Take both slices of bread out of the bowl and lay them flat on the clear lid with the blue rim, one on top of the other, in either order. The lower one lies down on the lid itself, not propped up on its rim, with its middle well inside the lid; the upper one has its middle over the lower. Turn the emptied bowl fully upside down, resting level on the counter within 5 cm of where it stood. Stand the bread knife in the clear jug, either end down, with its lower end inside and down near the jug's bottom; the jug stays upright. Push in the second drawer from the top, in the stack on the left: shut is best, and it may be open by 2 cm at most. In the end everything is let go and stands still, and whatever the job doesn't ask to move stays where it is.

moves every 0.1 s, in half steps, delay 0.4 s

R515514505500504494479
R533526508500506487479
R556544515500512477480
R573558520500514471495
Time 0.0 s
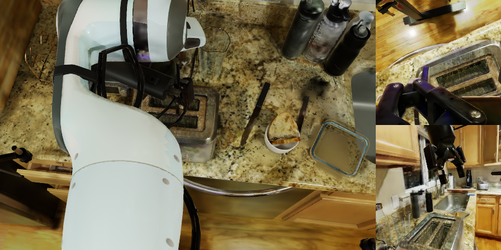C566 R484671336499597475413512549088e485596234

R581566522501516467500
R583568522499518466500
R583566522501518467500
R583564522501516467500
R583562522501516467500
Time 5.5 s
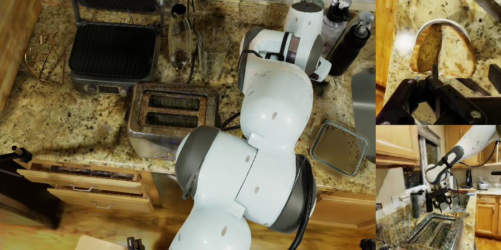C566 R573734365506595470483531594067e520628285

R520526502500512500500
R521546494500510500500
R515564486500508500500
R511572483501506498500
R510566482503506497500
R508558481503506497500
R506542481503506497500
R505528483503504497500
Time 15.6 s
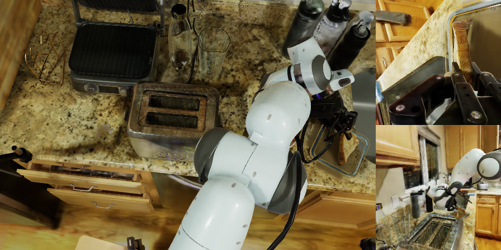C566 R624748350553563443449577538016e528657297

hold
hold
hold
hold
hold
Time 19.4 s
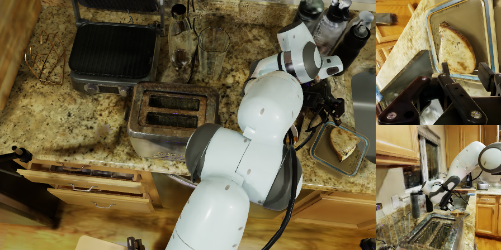C566 R612743360549572452453569555043e524649296

R412476459547526531500
R414476458545526530500
R414474460546526528500
R416474461546526528500
R416476461546526528500
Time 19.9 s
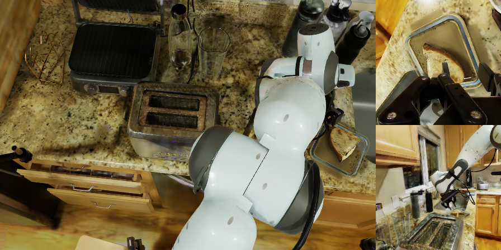C566 R604740356532590468455543578043e525631285

R418476461546526528500
R420474460546524526500
R424474461546522526500
R426472460545520524500
R431472459543520523500
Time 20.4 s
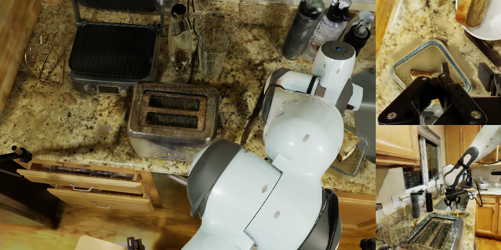C566 R594738353514599492464513593043e524618272

R444476465531514515500
R449482466528512512500
R454486474526512512500
R457488477524510511500
R469494478517506507500
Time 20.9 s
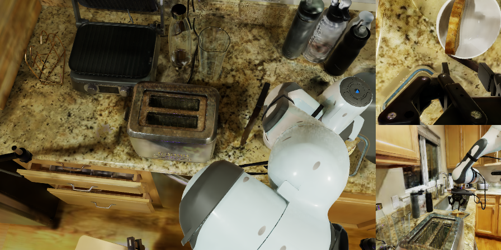C566 R584736349500598519479482596043e521610261

R477498481510502503500
R482502484506500502500
R483506489
R484508491
R488504492
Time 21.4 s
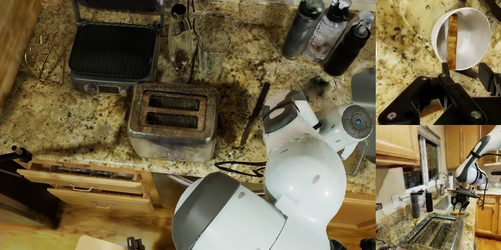C566 R579736347496595531488468594043e519607256

R489502495
R491500495
R490498497
R490498497
R493498496
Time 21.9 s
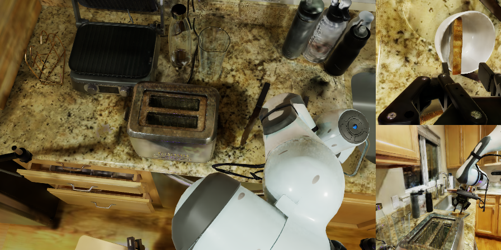C566 R578738346496595532488468594043e519607256

R495498496
R497496497
R497496497
R496494499
R499494498
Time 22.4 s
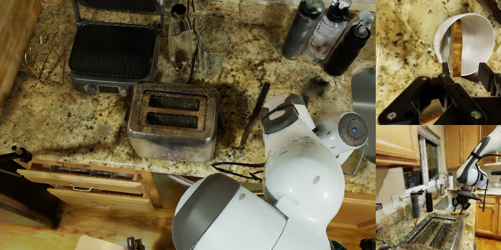C566 R578738346495594533488466593043e519607256

R499494498
R499496498
R499496498
hold
hold
hold
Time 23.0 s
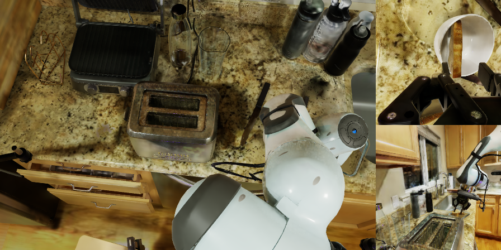C566 R577738346495594534488466593043e519607256

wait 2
R498528506500492500490
R497554510500484500490
R496562513500486500490
R500564521501490502500
R504554528
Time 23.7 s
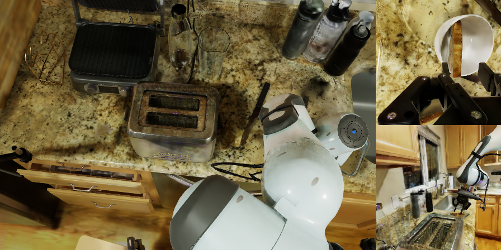C566 R577737345496594534487466593043e519606255

R507540533
R508526544502498501493
R508518550502500499493
R509516547502500499468
R508516538502500501474
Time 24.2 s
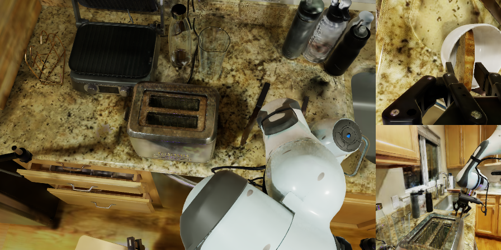C566 R575744344493594532482467593033e522608257

R508518529500502500475
R509518526500502500488
R510518524500502500489
R510518524500502500490
R510518522500502500490
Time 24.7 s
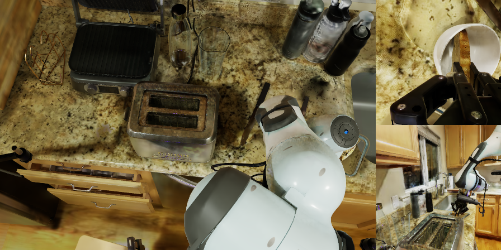C566 R575745348493594533480466592012e523610259

R508514515
R506512508
R502512499
R500510492
R498502491
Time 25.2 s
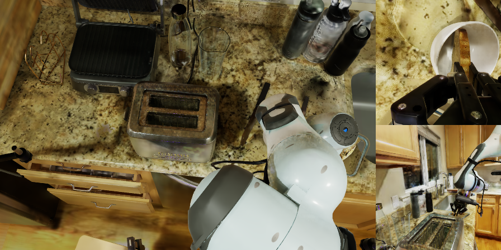C566 R575746351493594534481465592011e524611260

R498494491
R498482491
R498468491
R498438493
R496410493
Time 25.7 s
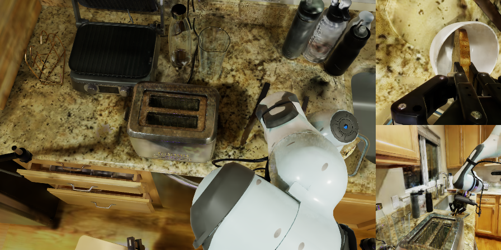C566 R576746352493594534482465592011e525612261

R495392490
R493386488
R489410482
R487438480
R488462478
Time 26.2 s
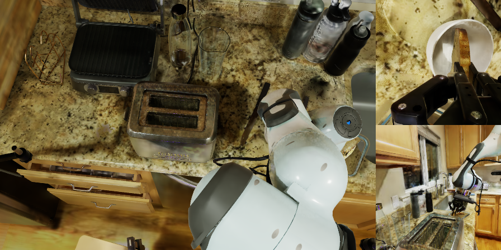C566 R577742354493594534482465592010e524611261

R486476477
R486480477
R488480478
R489480482
R491486487
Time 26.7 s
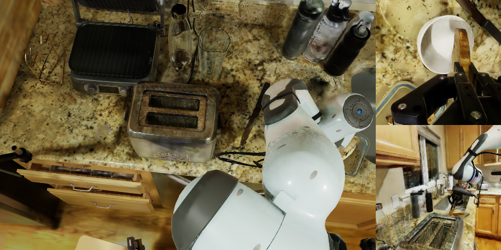C566 R577732355493594535482465592010e519607257

R496492493
hold
R502504501
R503506503
R505506506
